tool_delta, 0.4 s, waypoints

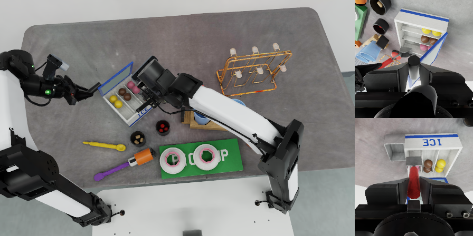R -88 626 318, -39 82 41, -73 -1 -68, 17. L -290 600 308, 61 75 24, -67 33 67, 17. Camera 796, -1 94 35, 100 1 0

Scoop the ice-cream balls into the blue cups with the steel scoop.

R496503502499498500483 L500500500500500500494
